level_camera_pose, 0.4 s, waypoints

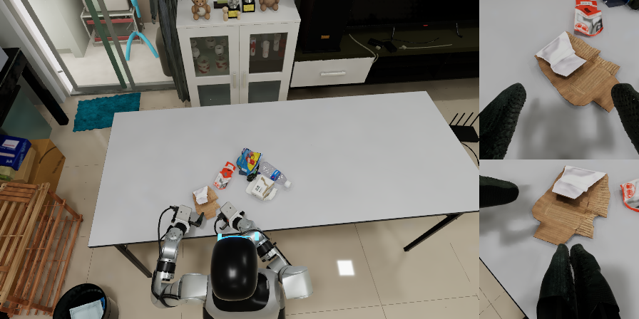R -76 1146 516, -64 53 56, 66 -1 75, 0. L -198 1126 521, 24 46 85, 94 10 -32, 74. Camera 1205, 0 82 57, 100 0 0
R481786379436553556566499575000 L451781380524546585594510468074

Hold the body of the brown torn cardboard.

R478786382436552556565500576000 L449782383523546586594512469074
